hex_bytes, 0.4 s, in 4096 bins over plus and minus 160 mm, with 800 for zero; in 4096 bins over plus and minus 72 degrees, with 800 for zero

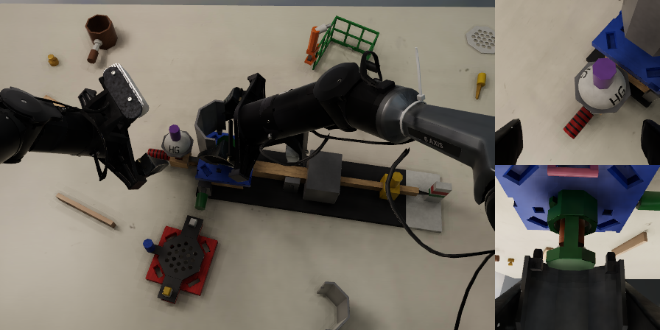R -44 580 334, -75 65 13, -16 1 -99, 66. L -150 599 337, 47 80 37, 53 8 -84, 89. Camera 705, 1 90 44, 100 -1 0

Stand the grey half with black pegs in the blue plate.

87C7F3837800800800C258008008008008008001A1
